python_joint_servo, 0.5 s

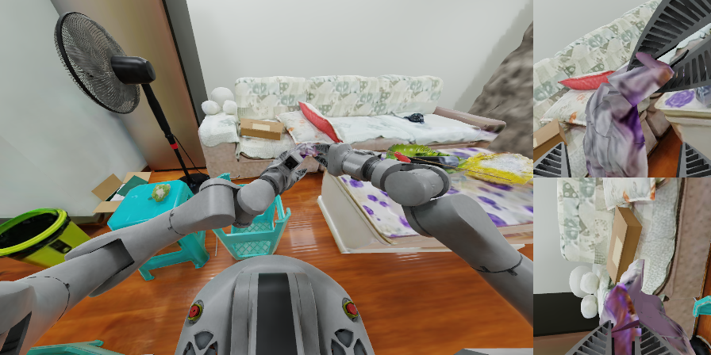R joints -65 -53 6 -149 139 23 -41, 567 -173 701, 91 32 -26, -24 -8 -97, 16. L joints 18 37 55 -145 -42 60 42, 545 -97 664, 86 -47 -21, -51 -71 -49, 93. Base. Camera 41 21 982, 79 -1 -62, -1 -100 0
right.servo_j([-1.135, -0.917, 0.112, -2.596, 2.430, 0.402, -0.724])
right.gripper.move(0.016)
left.servo_j([0.306, 0.639, 0.958, -2.530, -0.732, 1.054, 0.731])
left.gripper.move(0.093)
base.move(0.000, 0.000, 0.000)

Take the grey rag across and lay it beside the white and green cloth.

right.gripper.move(0.000)
left.servo_j([0.217, 0.575, 1.045, -2.357, -0.647, 0.978, 0.682])
left.gripper.move(0.095)
